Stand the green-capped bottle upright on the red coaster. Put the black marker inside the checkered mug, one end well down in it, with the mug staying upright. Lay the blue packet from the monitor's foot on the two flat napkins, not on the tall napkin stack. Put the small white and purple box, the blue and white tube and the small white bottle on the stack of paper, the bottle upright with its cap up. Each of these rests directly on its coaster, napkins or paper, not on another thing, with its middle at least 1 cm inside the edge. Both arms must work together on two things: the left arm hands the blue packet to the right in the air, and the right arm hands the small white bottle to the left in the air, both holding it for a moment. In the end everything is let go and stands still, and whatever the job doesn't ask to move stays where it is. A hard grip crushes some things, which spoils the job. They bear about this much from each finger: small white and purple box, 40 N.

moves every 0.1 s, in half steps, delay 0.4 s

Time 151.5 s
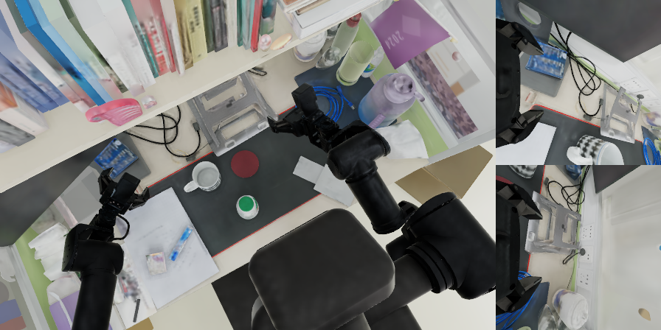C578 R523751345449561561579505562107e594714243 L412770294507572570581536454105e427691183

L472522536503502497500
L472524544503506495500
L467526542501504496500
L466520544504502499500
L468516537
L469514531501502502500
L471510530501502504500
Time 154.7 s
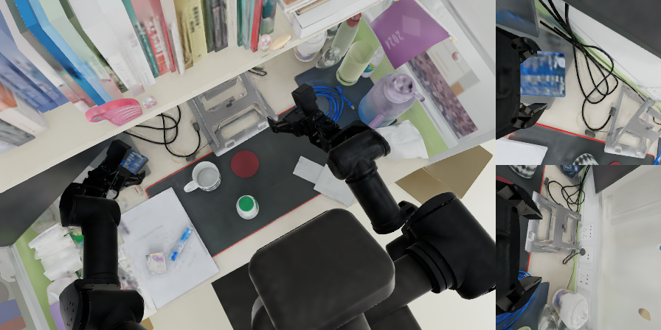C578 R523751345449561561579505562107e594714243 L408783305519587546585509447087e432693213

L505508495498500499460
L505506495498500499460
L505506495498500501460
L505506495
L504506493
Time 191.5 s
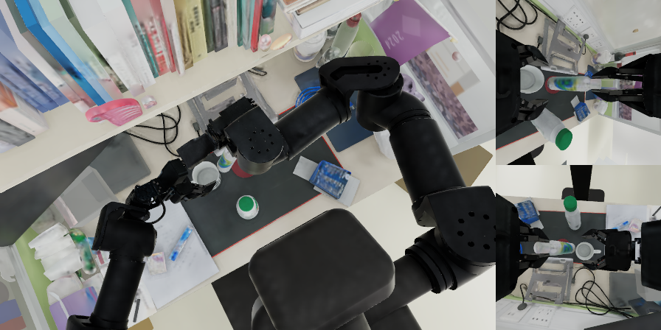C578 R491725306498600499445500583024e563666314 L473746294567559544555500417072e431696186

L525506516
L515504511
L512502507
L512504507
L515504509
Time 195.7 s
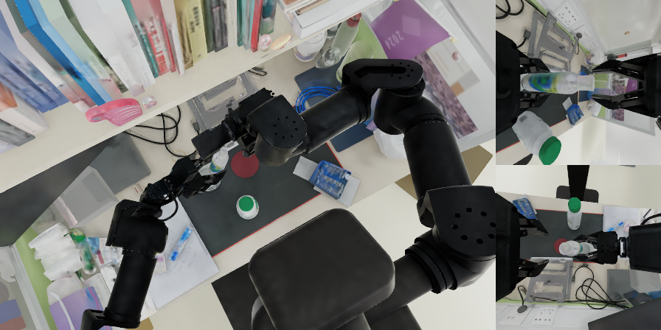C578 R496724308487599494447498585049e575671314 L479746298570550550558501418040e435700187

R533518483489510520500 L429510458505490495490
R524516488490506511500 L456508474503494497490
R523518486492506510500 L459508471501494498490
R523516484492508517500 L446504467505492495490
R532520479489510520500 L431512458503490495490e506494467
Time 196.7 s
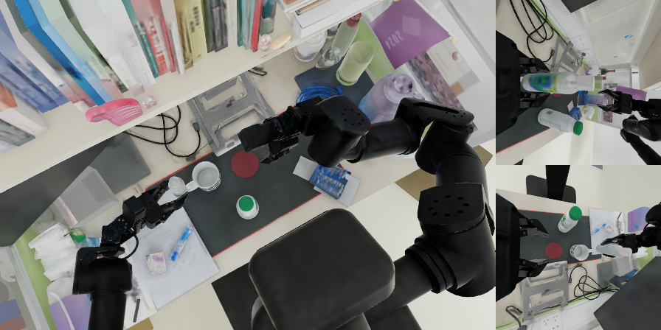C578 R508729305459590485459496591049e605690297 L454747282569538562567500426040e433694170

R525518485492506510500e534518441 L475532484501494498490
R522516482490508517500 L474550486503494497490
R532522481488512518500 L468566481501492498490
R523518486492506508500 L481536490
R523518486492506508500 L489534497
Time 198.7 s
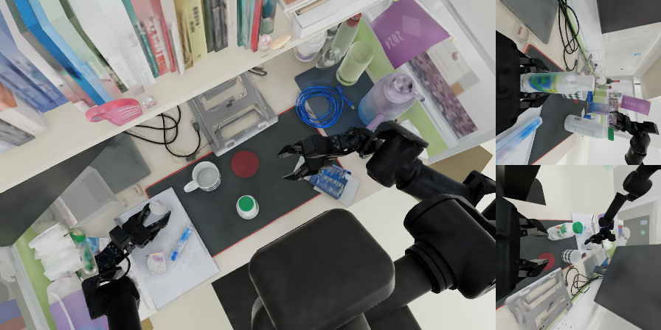C578 R523738296425563482476499597050e632695255 L437775271563531571575500434040e443705186

hold
L500500500500500500532
L500500500500500500532
L500500500500500500527
L500500500500500500510
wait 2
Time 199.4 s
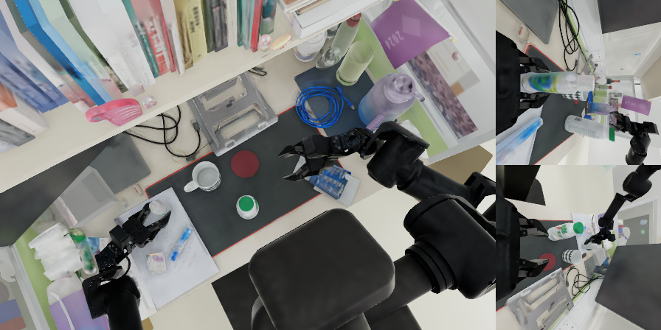C578 R523738295425563482476500597050e632694254 L437775271563531571575500434051e444705187

hold
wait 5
R496510486499502502540 L491488490495496503500
R492520471498504507540 L484478479489490507500
R489534451496504509533 L479464460487488512500
R487542441496506509515 L482456453485484512500
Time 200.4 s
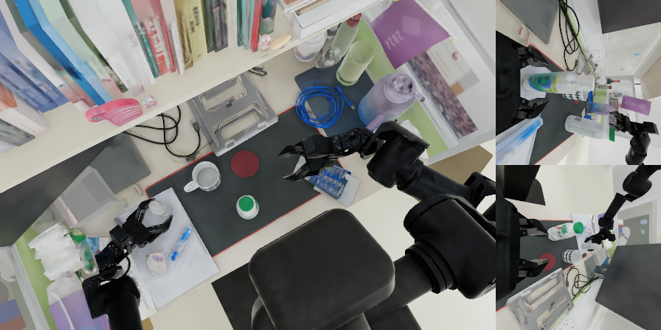C578 R523738295425563482476500597050e632695254 L437775271563531571575500434068e443705185

R489536449496504507505 L488462460488488509500
R490532453496502507500 L498468461491490504500
R492530461498504507500 L498470468493486504500
R492528461497504505500 L498472469493488504500
R494520469497502503500 L501478473494492502500
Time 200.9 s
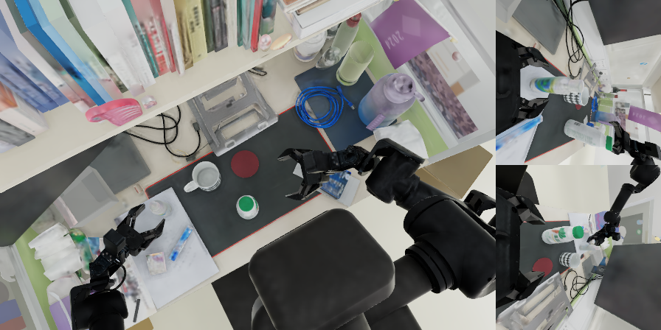C578 R520744287419557484480499598094e632695246 L432768266551542575583500444068e438696166

R493516475497502503500 L501482479494494502500
R495512483 L498486484495494503500
R496510485501500502500 L499488488497494503500
R496508486501500504500 L499490488
R496510486 L499490488498496501500
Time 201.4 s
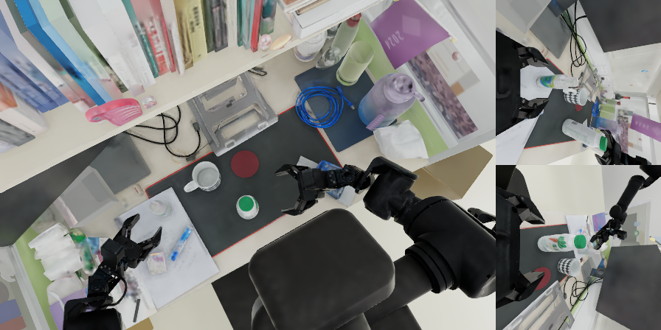C578 R518750279416553486483500599095e631695239 L431761260542548577588500453068e435685153

R498510486499502502500 L497488490498494501500
R496508486 L499490490496496501500
R497508490 L498494492
R499502496 L499496496e507500494
Le507504496
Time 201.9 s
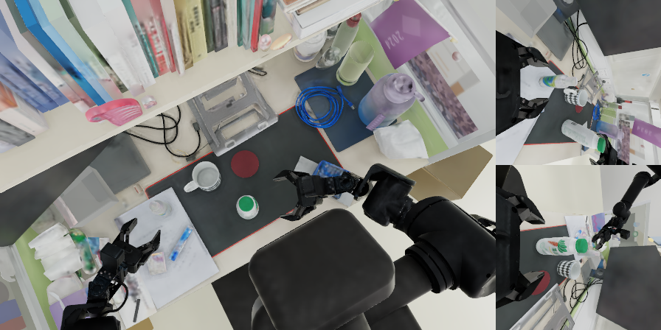C578 R517752276415550487484500599095e631695237 L431758257537551578590500457068e433680149

hold
hold
hold
R474506494
R450510490
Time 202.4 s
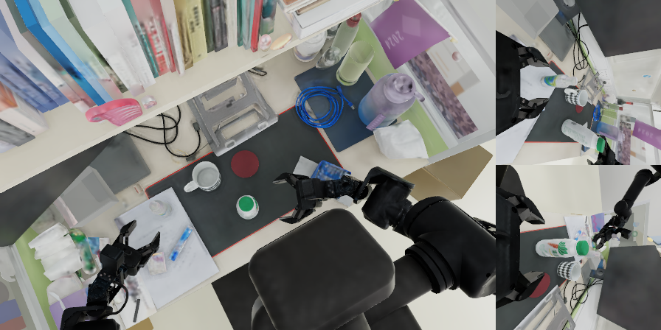C578 R517753274414550487485500599095e630696236 L431757256536552578591500458068e433678147

R437510489
R440508493
R449508495
R458504496
R475502498
R479502499
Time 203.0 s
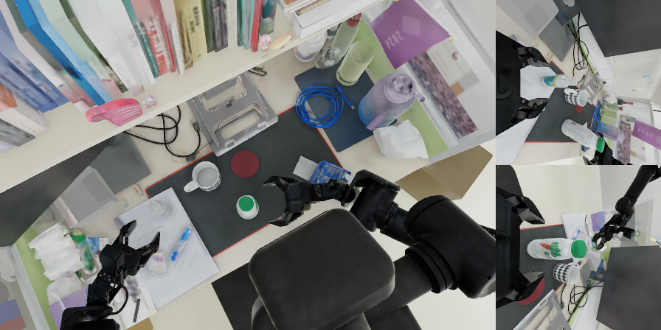C578 R508756272415550487485500599095e625700236 L431757256536552578591500458068e433678147

R479506499
R479504499
R483502498
R484504500
R484504500
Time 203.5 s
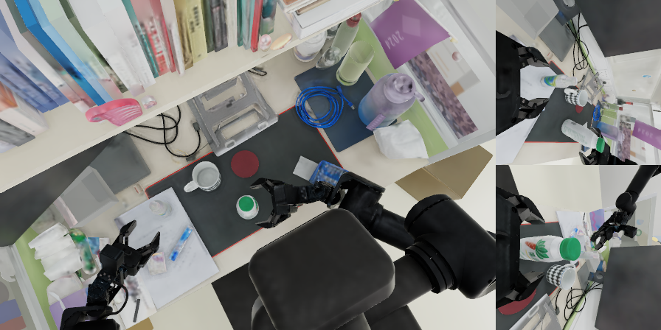C578 R501757271414550487485500599095e619704237 L431757256536552578591500459068e433678147

R485504500
R489502499
R494500500500500500460
R496500501500500500460
R499500502500500500460
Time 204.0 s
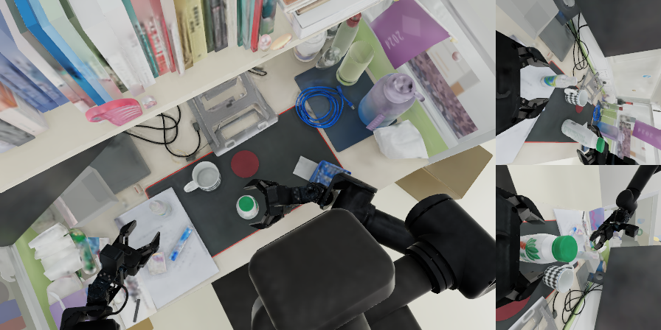C578 R496758270414550487485500599095e615706237 L431757256536552578591500459068e433678147

R499500502500500500460
R500500500500500500460
R500502500500500500460
R500502500500500500460
hold
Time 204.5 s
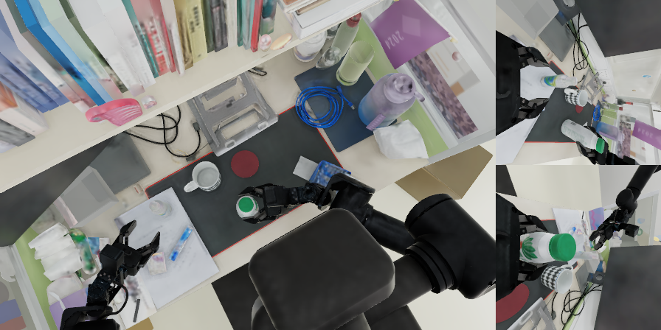C578 R495758270414550487485500599058e614706237 L431757256536552578591500459068e433678147

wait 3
R501480510
R499458521
R498456548
R497468567
R498476579
R498484579
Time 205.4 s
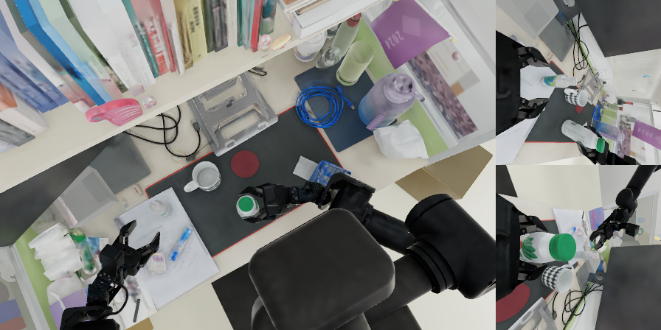C578 R496757271415550486485501599058e614707238 L431757256536552578591500459068e433678147

R498490581
R498492579
R497492552
R498496548
R498502550
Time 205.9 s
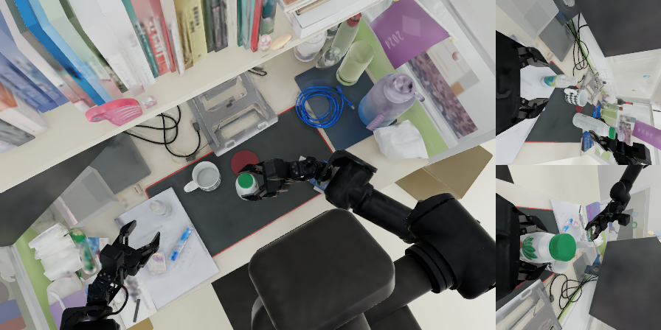C578 R495751287414550486485501599058e611708246 L431757256536552578591500459068e433678147

R498502556
R497498544
R498496532
R498504517
R500512508
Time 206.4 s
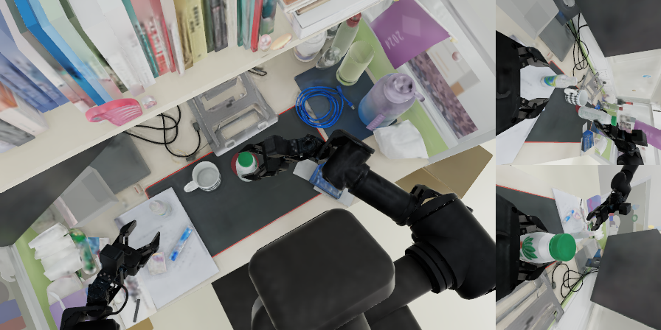C578 R495752300414550486485501599058e608709254 L431757256536552578591500459068e433678147

R499514502
R499512502
R496510501
R499510502
R499510502
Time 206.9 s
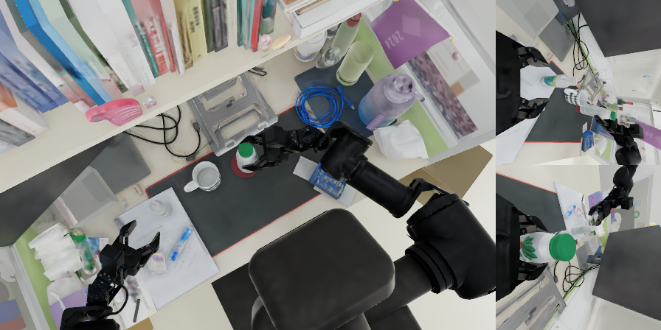C578 R495754306414550487485500599058e606710258 L431757256536552578591500459068e433678147

R499506502
hold
hold
hold
hold
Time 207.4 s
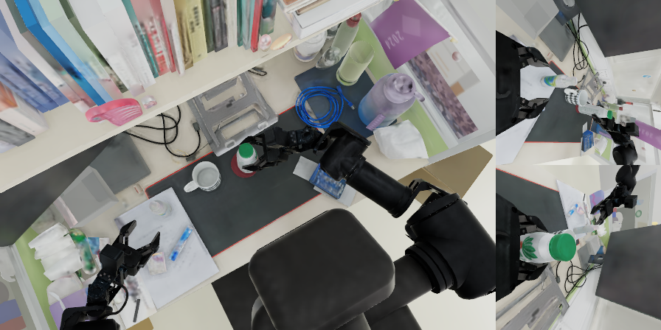C578 R495758307414550487485500599058e605710258 L431757256536552578591500459068e433678147

R498498499502500499538
R498498499502500499538
R499498498500500500532
R500498500500500500513
hold
hold
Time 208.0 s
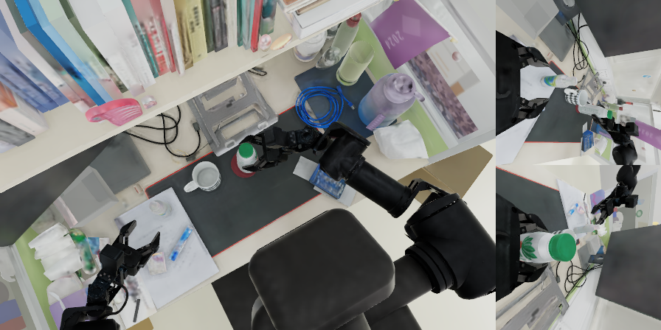C578 R495758307414550487485500599072e605710258 L431757256536552578591500459068e433678147

hold
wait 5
R521494503 L502506477500496500460
R543488505 L502512452500492500460
R563488511 L505520433498490499471
R568488509 L504522427498490499489
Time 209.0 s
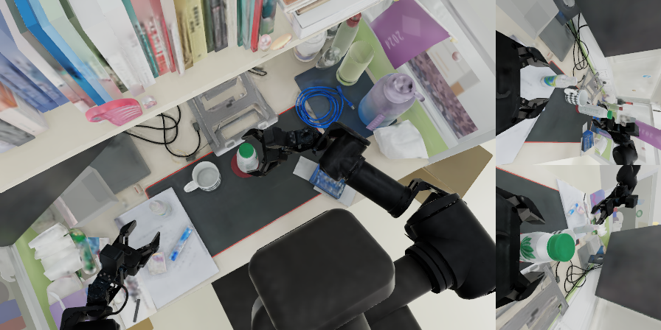C578 R495758307414550487485500599094e605710258 L431757256536552578591500459068e434678147

R571490511 L503522423498490501500
R543496505 L502516452498494501500
R530498505 L500516452498494499500
R530492503 L495514441500490500500
R537492507 L497524424498488501500
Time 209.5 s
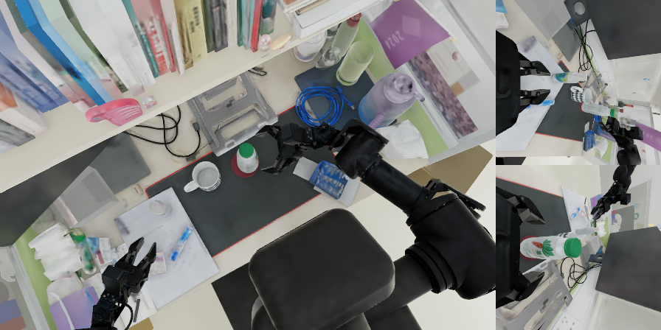C578 R507754309414550487485500599094e613707257 L431759243530551580594500465031e437675141

R524496504 L500518451498494501500
R510500499 L496516452498494501500e528502482
L491514440500490500500e536502478
L489522424498488501500
L494516452498492501500
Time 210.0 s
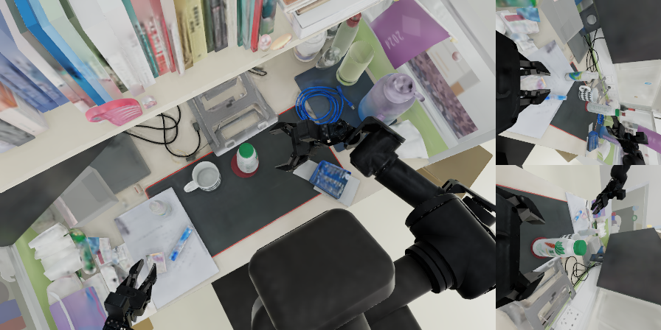C578 R515752310414550487485500599094e619704256 L431763229524552582596500472030e443672135

L490516453498492501500
L483514442500492500500
L479522429498490499500
L487514456498492501500
L483514459498492501500
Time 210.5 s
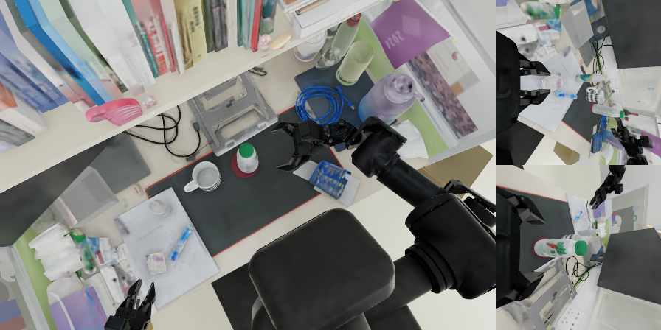C578 R516752310415550487485500599094e619704255 L429767216518552583598500478030e450672131

L480512454500492500500
L479516450498492501500
L482512463501494502500
L487508472501494502500
L490508478
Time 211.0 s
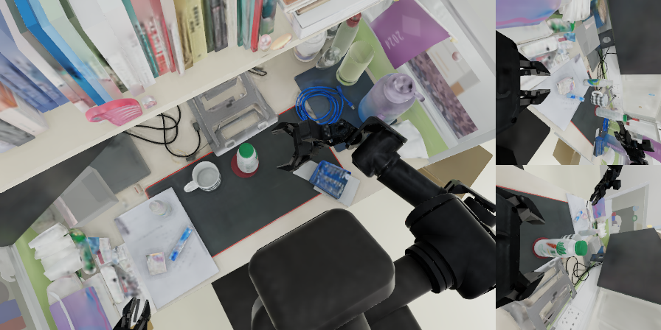C578 R516752310414550487485500599094e619704255 L425770203513553584599500485030e454674130

L493506481
L494506485500496500500
L496506486
L497504488
L495504489
